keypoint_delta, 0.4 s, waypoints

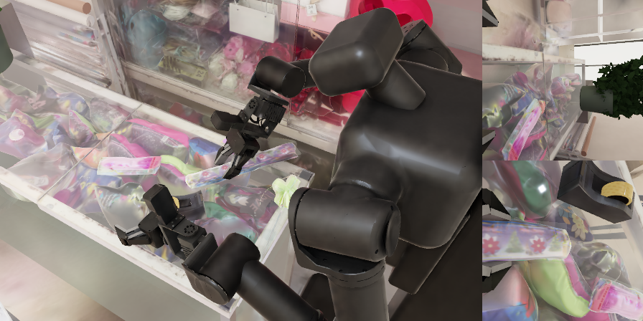R -48 897 771, -53 81 -25, -42 0 91, 49. L -251 814 571, -76 26 59, 62 0 79, 107. Camera 914, 0 75 67, 100 0 0

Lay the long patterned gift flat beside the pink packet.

R504468494482500539519500460
